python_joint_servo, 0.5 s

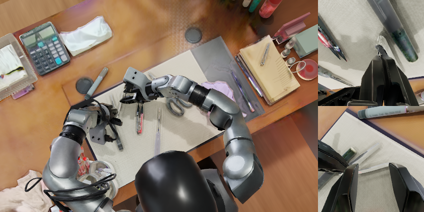R joints -64 -26 43 26 61 40 21, 345 27 40, 31 74 -60, 67 -61 -41, 34. L joints -105 46 -117 20 68 -38 13, 314 77 26, 12 -38 -92, 64 73 -22, 0. Camera 107 15 944, 18 -8 -98, -42 -91 0
right.servo_j([-1.115, -0.462, 0.752, 0.458, 1.067, 0.698, 0.361])
right.gripper.move(0.034)
left.servo_j([-1.833, 0.809, -2.049, 0.346, 1.188, -0.659, 0.233])
left.gripper.move(0.000)

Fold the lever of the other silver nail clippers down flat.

right.servo_j([-1.120, -0.472, 0.755, 0.478, 1.060, 0.690, 0.389])
left.servo_j([-1.817, 0.771, -2.059, 0.383, 1.185, -0.676, 0.229])
